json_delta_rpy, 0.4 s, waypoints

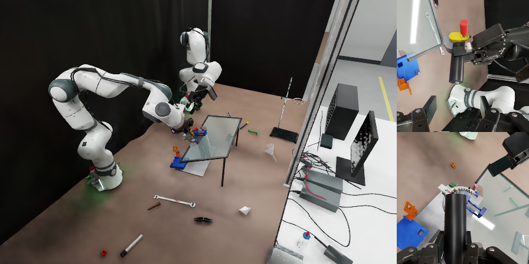R 376 -200 347, -6 65 -76, 65 60 46, 32. L 334 -94 412, -14 -82 -55, -12 -54 84, 65. Camera 954 -1103 1122, -39 70 -60, 88 48 0

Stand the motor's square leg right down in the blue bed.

{"right": {"position": {"x": -16.4, "y": 14.6, "z": 19.7}, "rotation": {"roll": 1.6, "pitch": -0.1, "yaw": 2.3}, "grip": 0.00}, "left": {"position": {"x": 0.5, "y": 0.3, "z": -0.1}, "rotation": {"roll": 0.7, "pitch": 0.1, "yaw": 0.1}, "grip": 0.73}}
